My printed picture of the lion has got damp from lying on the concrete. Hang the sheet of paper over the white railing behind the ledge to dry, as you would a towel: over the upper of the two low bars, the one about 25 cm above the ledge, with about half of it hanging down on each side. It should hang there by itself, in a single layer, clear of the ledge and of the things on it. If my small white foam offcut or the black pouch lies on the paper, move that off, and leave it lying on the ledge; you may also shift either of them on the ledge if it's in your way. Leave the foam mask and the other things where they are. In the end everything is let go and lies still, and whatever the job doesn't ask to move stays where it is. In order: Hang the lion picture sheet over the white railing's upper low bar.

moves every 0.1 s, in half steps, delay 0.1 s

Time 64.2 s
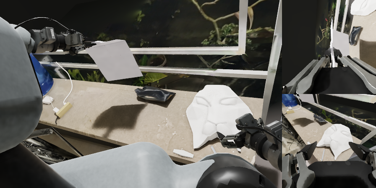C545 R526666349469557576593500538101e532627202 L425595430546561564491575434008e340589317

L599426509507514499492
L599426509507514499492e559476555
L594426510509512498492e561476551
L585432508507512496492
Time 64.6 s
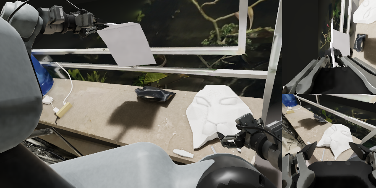C545 R526666349469557576593500538101e532627202 L445581432553558562486578439008e350584328

L572440508507510499492
L550454507504506499492
L537466503504506499492
L518484503
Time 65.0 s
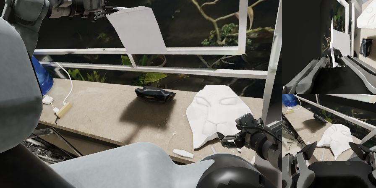C545 R526666349469557576593500538101e532627202 L456573433557556561483580443008e357580333

L508492501
L503494500
L503494500
L503494500
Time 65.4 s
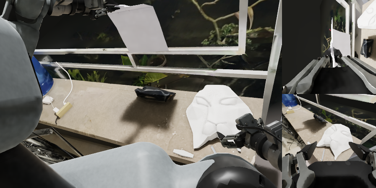C545 R526666349469557576593500538101e532627202 L457572433557555560483580443008e358580334

L503494500
L502496499
hold
hold
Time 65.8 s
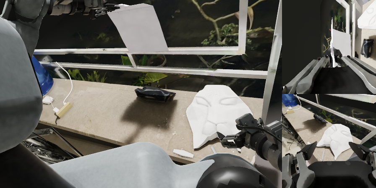C545 R526666349469557576593500538101e532627202 L457572433557555561483580443008e359579334

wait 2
L506498510
L511498522
L518498547503500500492
L523498565
L515502550
